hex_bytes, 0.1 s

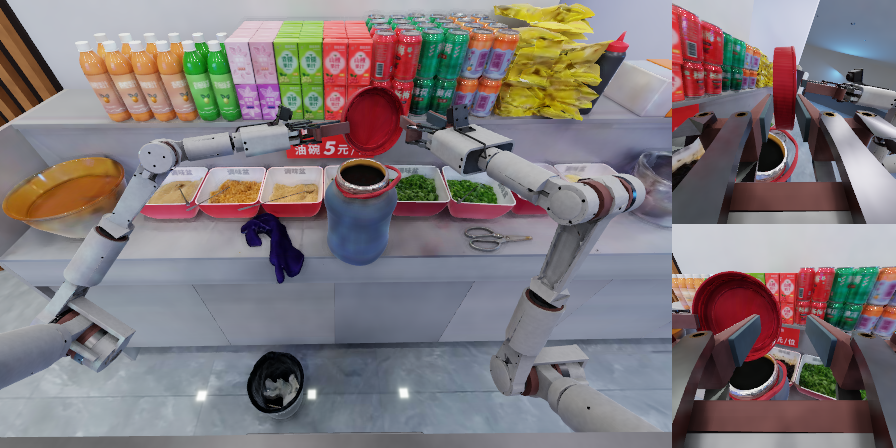R 159 255 536, -32 14 94, 95 -1 33, 51. L 7 273 543, 95 1 32, 30 -30 -91, 25. Base. Head 0 46. Camera 1484, 0 71 70, 100 0 0

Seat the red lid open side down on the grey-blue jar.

7E686379680080080050A7ED7E77F77ED7F092FD2C800800800800800
